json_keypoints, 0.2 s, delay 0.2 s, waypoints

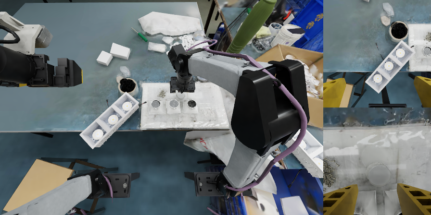R 402 -97 52, 22 -7 -97, -1 -100 7, 53. L 275 277 302, 46 2 -89, 2 -100 -1, 94. Camera 58 4 556, 44 -1 -90, -1 -100 0
{"right": {"points": [375.0, -88.7, 168.4, 402.4, -60.3, 49.3, 401.5, -133.6, 54.2]}, "left": {"points": [218.9, 274.8, 408.7, 275.5, 219.8, 301.8, 273.5, 334.1, 303.0]}}

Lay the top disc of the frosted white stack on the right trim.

{"right": {"points": [375.9, -88.4, 151.0, 399.6, -61.0, 30.7, 399.2, -135.0, 36.7]}, "left": {"points": [218.8, 274.7, 408.8, 275.3, 219.7, 301.8, 273.4, 334.0, 303.1]}}
